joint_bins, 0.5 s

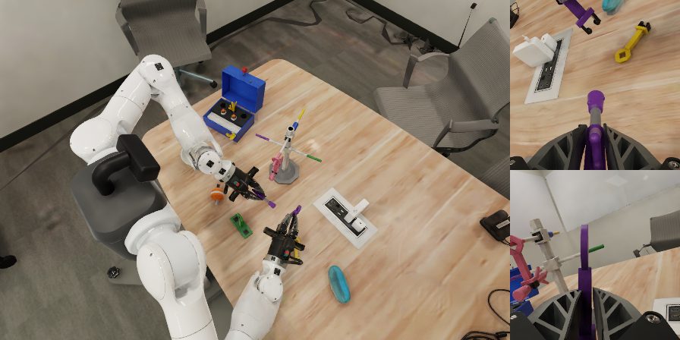R joints 59 31 -105 -108 66 -33 16, 385 -204 167, 86 51 9, 51 -79 -35, 10. L joints -6 -56 41 -122 -60 18 23, 360 -68 129, 42 -64 -65, -88 -10 -47, 13. Camera 44 -447 1146, 31 41 -86, 79 -61 0

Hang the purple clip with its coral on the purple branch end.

128 128 128 128 128 128 128 8 163 99 99 140 93 132 173 22
